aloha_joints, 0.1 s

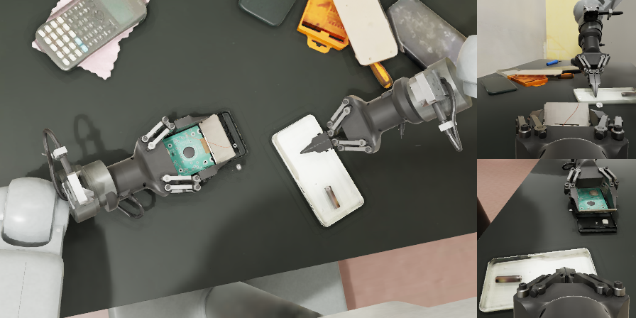R joints -13 28 -67 95 25 8 -42, 275 -94 11, -18 69 -70, 97 24 -1, 2. L joints 73 -62 -16 -80 -12 -24 59, 312 48 28, 26 -95 -18, -96 -27 1, 73. Camera 178 173 858, 12 -18 -98, -18 -97 16
[1.268, -1.085, -0.272, -1.389, -0.215, -0.414, 1.037, 0.81, -0.218, 0.497, -1.171, 1.664, 0.445, 0.132, -0.727, 0.02]

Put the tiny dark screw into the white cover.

[1.268, -1.085, -0.272, -1.389, -0.215, -0.414, 1.037, 0.77, -0.219, 0.501, -1.169, 1.663, 0.444, 0.142, -0.723, 0.00]
